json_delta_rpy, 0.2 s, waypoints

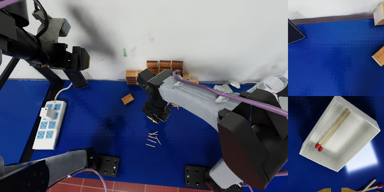R 202 2 47, -15 11 -98, -48 -88 -2, 3. L 277 270 303, 47 -2 -88, -3 -100 0, 93. Camera 19 -5 628, 44 9 -89, 11 -99 -5

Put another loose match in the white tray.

{"right": {"position": {"x": -32.0, "y": -1.4, "z": 8.0}, "rotation": {"roll": -5.1, "pitch": -4.7, "yaw": 32.8}, "grip": 0.02}, "left": {"position": {"x": -0.1, "y": -0.1, "z": 0.1}}}
